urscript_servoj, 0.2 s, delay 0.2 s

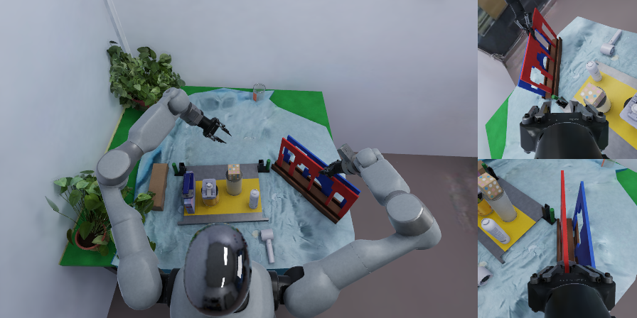R joints 75 40 -144 82 88 -15 -42, 549 -409 268, 36 34 -87, 70 -72 1, 8. L joints -41 -63 84 -52 -50 -28 70, 635 21 390, 1 -66 -75, -67 55 -50, 37. Camera -132 -40 1397, 55 1 -84, 2 -100 1
servoj([1.3054, 0.7068, -2.5207, 1.4383, 1.5338, -0.2597, -0.7315]) # right
rq_move(235) # right
servoj([-0.7088, -1.1013, 1.4597, -0.9143, -0.8729, -0.4899, 1.2285]) # left
rq_move(162) # left

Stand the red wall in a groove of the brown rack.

servoj([1.2917, 0.7043, -2.5186, 1.4277, 1.5367, -0.2531, -0.7394]) # right
rq_move(255) # right
rq_move(161) # left
